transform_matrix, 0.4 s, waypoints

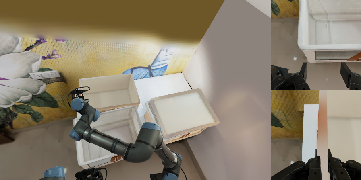R 612 245 274, 56 11 -82, 21 -98 1, 12. L 89 125 375, 53 11 -84, 21 -98 0, 58. Camera -12 3 1342, 56 -16 -81, -9 -99 13
right matrix: 0.804 0.210 0.557 0.612 0.176 -0.978 0.115 0.245 0.568 0.006 -0.823 0.274; gripper: 0.012
left matrix: 0.820 0.208 0.533 0.089 0.175 -0.978 0.112 0.125 0.544 0.002 -0.839 0.375; gripper: 0.058

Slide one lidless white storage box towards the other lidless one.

right matrix: 0.801 0.209 0.561 0.606 0.172 -0.978 0.117 0.257 0.573 0.003 -0.819 0.278; gripper: 0.000
left matrix: 0.820 0.208 0.532 0.090 0.175 -0.978 0.113 0.125 0.544 0.001 -0.839 0.375
